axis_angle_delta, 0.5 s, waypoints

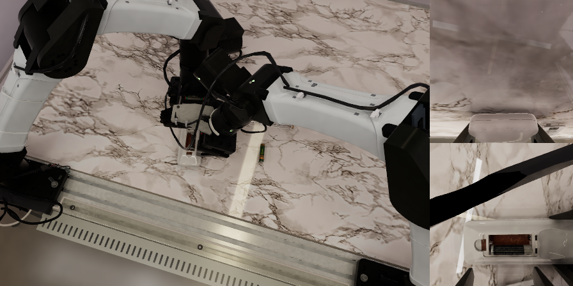R 173 52 44, -13 41 -90, 98 20 -4, 56. L 232 92 14, -44 -11 -89, 23 -97 0, 51. Camera -101 -39 701, 39 9 -92, 28 -96 2

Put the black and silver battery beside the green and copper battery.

right position: 0.4 1.7 0.8; rotation: 0.62 -0.55 -0.57 1.9; gripper: 5.7
left position: 0.0 0.2 -0.5; rotation: 0.58 -0.47 -0.67 1.5; gripper: 3.0
